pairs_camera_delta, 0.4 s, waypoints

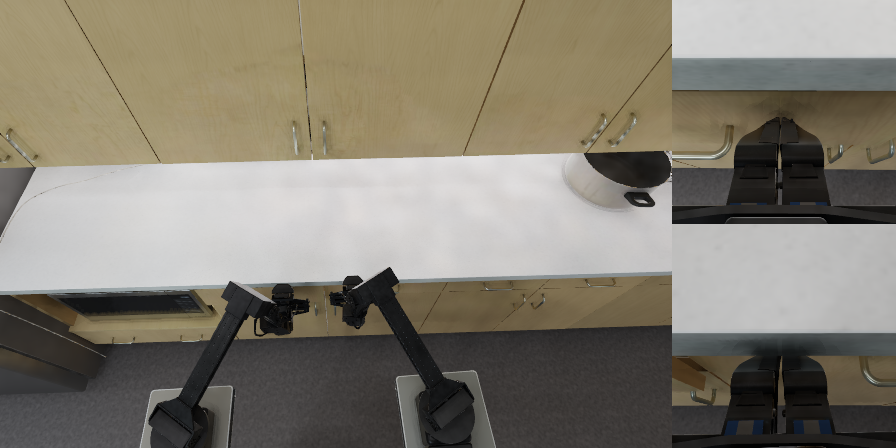R 53 221 1352, -2 -35 94, 100 -5 1, 0. L -168 249 1338, -4 -32 95, 100 -3 3, 0. Camera 1179, -1 -54 -84

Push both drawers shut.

R: position x=-1 y=-1 z=+1 rotation rx=+0.4 ry=-0.4 rz=-0.1 | L: position x=+0 y=-25 z=+9 rotation rx=+2.1 ry=+0.2 rz=-0.3
